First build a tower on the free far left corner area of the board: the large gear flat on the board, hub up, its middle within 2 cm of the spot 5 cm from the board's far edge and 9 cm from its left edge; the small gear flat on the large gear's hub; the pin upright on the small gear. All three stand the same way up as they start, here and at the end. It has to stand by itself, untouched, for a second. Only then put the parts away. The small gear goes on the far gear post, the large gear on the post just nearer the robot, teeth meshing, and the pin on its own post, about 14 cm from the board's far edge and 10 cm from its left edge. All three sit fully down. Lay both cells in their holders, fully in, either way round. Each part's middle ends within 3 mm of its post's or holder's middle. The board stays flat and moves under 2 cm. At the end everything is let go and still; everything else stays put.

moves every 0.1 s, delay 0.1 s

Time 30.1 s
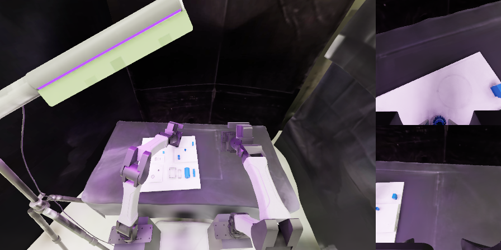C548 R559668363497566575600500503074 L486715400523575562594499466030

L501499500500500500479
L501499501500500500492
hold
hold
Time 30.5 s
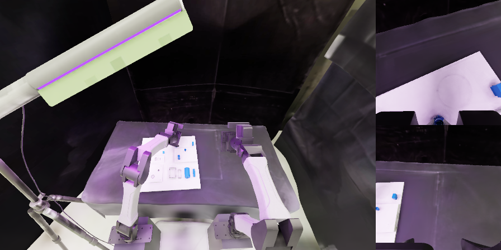C548 R559668363497566575600500503074 L486716400523576561594500466012

L501499501
L501490502502500499500
L501482503504500499500
L500469503503499499500
L498455504503498499500
L486449509505495498500
L474446516508492497500
L469450514507491497500
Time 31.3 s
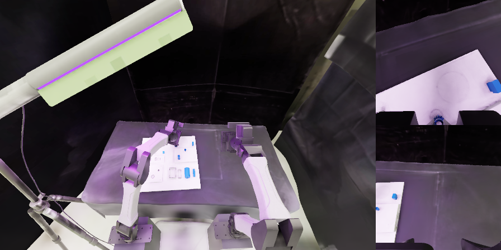C548 R559668363497566575600500503074 L486712398521579558594500466012

L457457517507489497500
L452462517508488497500
L452467515507488498500
L451471512506489498500
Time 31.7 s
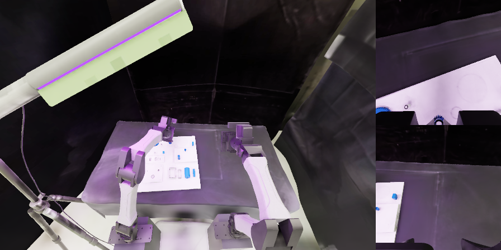C548 R559668363497566575600500503074 L474707401516578560597500474012

L451474510505489498500
L451475510505489499500
L455477508505490499500
L462478508506492499500
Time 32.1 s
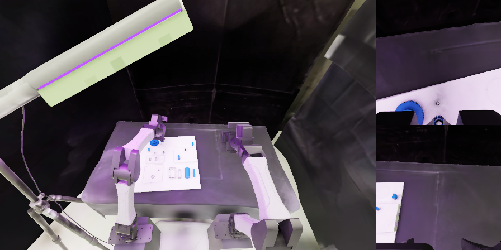C548 R559668363497566575600500503074 L460706404510579561599500485012

L469480507506493499500
L473481506506495499500
L477482506506495500500
L483482505505497500500
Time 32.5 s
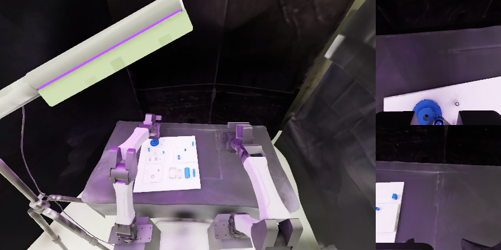C548 R559668363497566575600500503074 L452706405506579562600500491012

L487486503505497500500
L489488503505498499500
L488492503505497500500
L487495501504497500500
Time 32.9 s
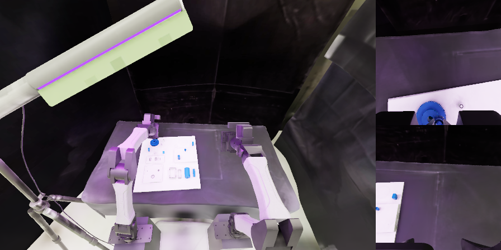C548 R559668363497566575600500503074 L450706406505578563600500492012

L487498500503497500500
L487497500503497500500
L488495500503498500500
L489495499502498500500
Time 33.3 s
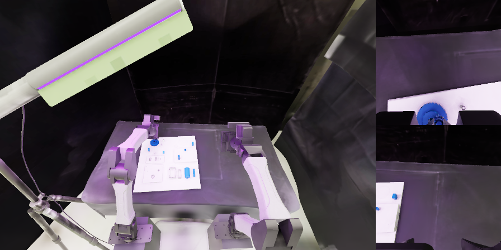C548 R559668363497566575600500503074 L450707407505577564600500493012

L489494499502498500500
L489493500503498500500
L489493500503498500500
L489493500502498500500
L491492499
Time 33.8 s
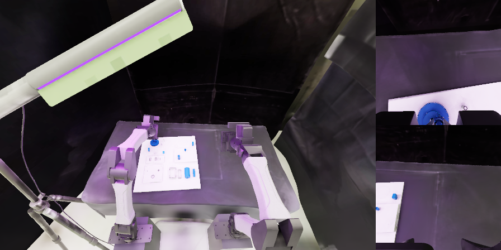C548 R559668363497566575600500503074 L449708407504577564600500494012

L495490500
L499490500
L501491501
L501494501
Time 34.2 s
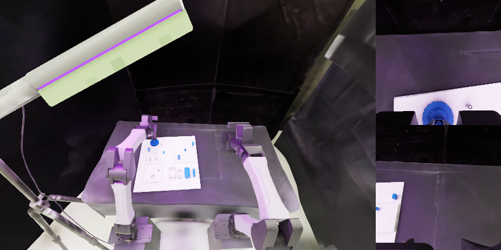C548 R559668363497566575600500503074 L447707406504576564600500495012

hold
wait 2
L500503501
L499506501
L499509501
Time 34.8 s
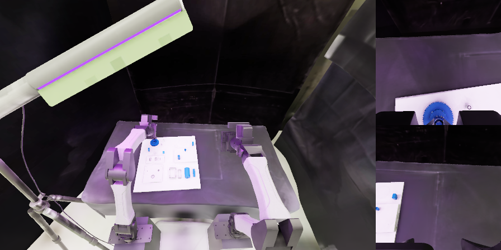C548 R559668363497566575600500503074 L447706407504575565600500495012

L499513499
L499514498
L499515498
L499514498
